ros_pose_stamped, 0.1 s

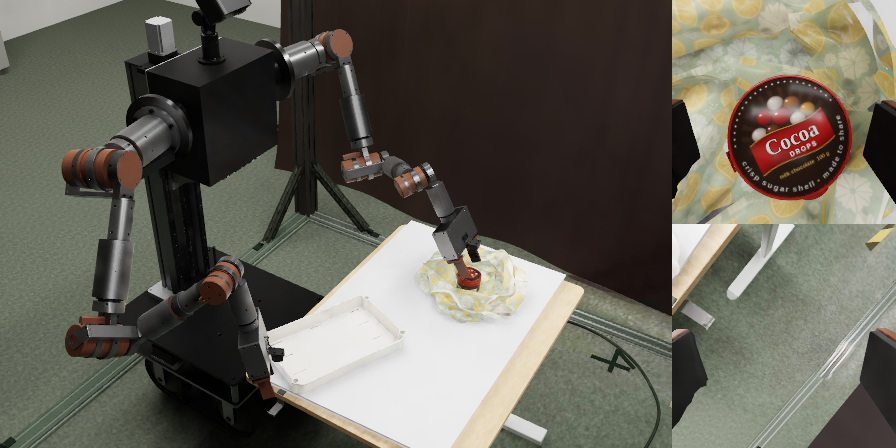R 457 -448 132, 28 0 -96, 63 -75 18, 72. L 628 210 102, 50 3 -87, 8 -100 1, 72. Camera 1211 -1301 1318, -46 68 -56, 83 56 0
right_pose: {position: {x: 0.4569, y: -0.4479, z: 0.1322}, orientation: {x: 0.926, y: 0.350, z: 0.130, w: 0.049}}
right_gripper: {position: 0.0720}
left_pose: {position: {x: 0.6281, y: 0.2104, z: 0.1018}, orientation: {x: -0.965, y: -0.039, z: -0.258, w: 0.004}}
left_gripper: {position: 0.0720}

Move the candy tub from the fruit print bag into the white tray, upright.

right_pose: {position: {x: 0.4570, y: -0.4480, z: 0.1323}, orientation: {x: 0.927, y: 0.349, z: 0.130, w: 0.049}}
left_pose: {position: {x: 0.6271, y: 0.2106, z: 0.0902}, orientation: {x: -0.966, y: -0.038, z: -0.254, w: 0.004}}
